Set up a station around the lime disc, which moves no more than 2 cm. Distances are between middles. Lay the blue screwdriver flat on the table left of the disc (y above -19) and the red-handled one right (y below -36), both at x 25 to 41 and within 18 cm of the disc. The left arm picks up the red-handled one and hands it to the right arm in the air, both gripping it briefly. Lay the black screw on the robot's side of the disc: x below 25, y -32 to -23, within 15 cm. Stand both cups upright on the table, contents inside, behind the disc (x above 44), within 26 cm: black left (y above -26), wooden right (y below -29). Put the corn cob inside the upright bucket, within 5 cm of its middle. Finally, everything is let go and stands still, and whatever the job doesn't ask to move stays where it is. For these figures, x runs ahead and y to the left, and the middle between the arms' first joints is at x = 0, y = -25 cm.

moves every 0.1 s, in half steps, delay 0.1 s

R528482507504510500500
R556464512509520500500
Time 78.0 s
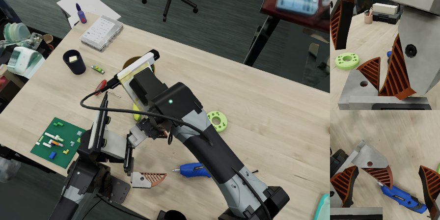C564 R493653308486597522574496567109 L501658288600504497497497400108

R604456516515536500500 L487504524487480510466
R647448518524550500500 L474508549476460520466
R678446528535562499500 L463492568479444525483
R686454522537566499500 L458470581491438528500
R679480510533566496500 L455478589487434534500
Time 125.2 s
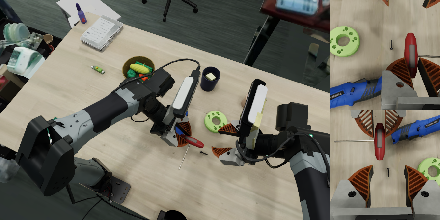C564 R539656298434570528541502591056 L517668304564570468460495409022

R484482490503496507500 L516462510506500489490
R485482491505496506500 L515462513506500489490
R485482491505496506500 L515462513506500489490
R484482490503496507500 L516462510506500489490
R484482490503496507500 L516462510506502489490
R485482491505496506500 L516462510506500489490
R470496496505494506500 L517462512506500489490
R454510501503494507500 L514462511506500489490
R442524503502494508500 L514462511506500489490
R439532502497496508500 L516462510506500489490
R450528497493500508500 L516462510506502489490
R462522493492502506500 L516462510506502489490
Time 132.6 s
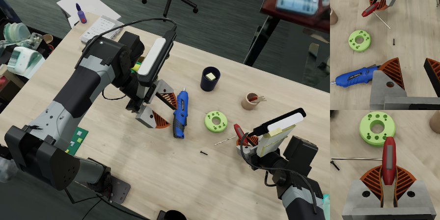C564 R573682307479566572595496531022 L503641312569566471458504409045

R572606480492552510490 L496514506494498505500
R544582482493532508490 L496514506494498505500
R528556485495522503490 L496514506494498505500
R519536489496514502490 L496514506494498505500
R516530491497510499490 L496514506494498505500
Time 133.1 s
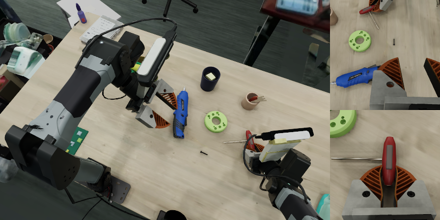C564 R581698305491567573599501511022 L503641312569566471458504409045

R516532491497508499490 L496514506494498505500
R514538487497508499490 L496514506494498505500
R510526482494508501525 L495514504494498505500
R503514477489508501525 L495510503495498504500
R500508476489508501519 L496506502
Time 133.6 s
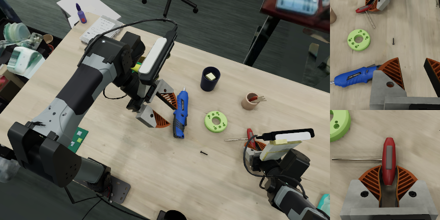C564 R582698308491564576599501512045 L503642313569566470458501409045

R509502481490510498500 L496506502
R512482477492510497500 L496506502
R513458472494508496500 L496506502
R517418466497508495500 L496506502
R522380472507506490500 L496506500
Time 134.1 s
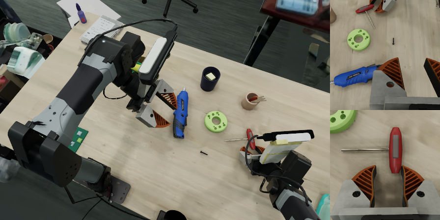C564 R579697299488573568599508509045 L503642313569566470459501409045

R532342488517504484500 L496504500
R528334494518500483500 L497504499
R522358494517498485500 L498504501
R517382494516498486500 L498504501
R513422499512496488500 L498504501
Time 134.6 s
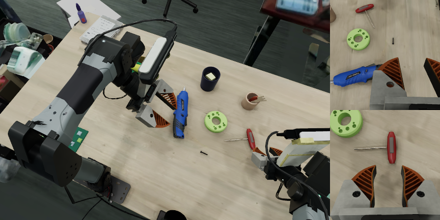C564 R582672295492571570600506506045 L503642313568566469459501409045

R511450504510496489500 L498504501
R509468505508498490500 L498504501
R508474503507498492500 L498504501
R508474503507500492500
R508474503507500492500
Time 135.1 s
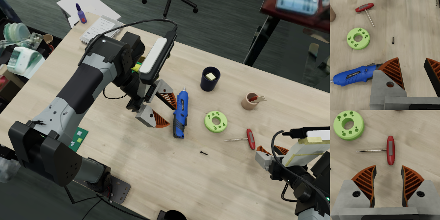C564 R583669295492570571600505507045 L503643313568567470459500409045

R508474503507500490500
R508474503507500490500
R510474502507500490500
R510474502507500490500
R510474502507500490500
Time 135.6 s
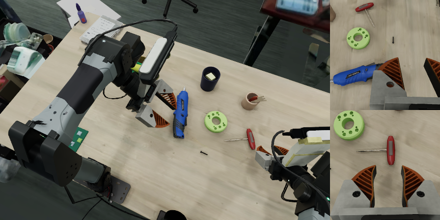C564 R583669295492570571600505507045 L502643313568567470459500409045

R510474502507500490500
R510474502507500490500
R509474505507500490500
R509474505508500490500
R511474504508500490500
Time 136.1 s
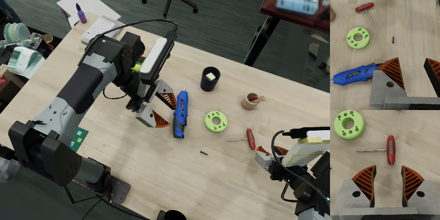C564 R582669295491570571600505507045 L502643313568567470459500409045

R512474503507500490500
R510474502507500490500
R511474504508500490500
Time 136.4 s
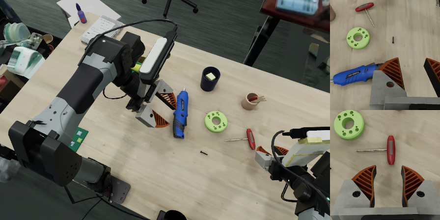C564 R582669295491570571600505507045 L502643313568567470459500409045

R509474505508500490500
R508474503507500490500
R510474502507500490500
R511474504507500490500
R511474504508500490500
R511474504508500490500
R511474504507500490500
R510474502507500490500
R511474504507500490500
R511474504507500490500
R509474505507500490500
R511474504508500490500
R511474504507500490500
R511474504507500490500
R511474504508500490500
R511474504507500490500
done
